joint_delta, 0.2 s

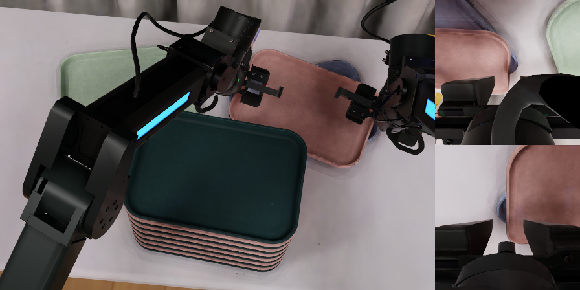R joints -5 124 78 -24 2 20, 466 -281 54, 35 -4 -94, 39 92 10, 39. L joints -30 150 119 -27 0 -8, 537 -56 52, 45 -27 -85, 39 92 -9, 39. Camera 0 1 898, 44 -2 -90, 1 -100 3

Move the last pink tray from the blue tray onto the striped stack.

R500500500500500500501 L499502502502503497501
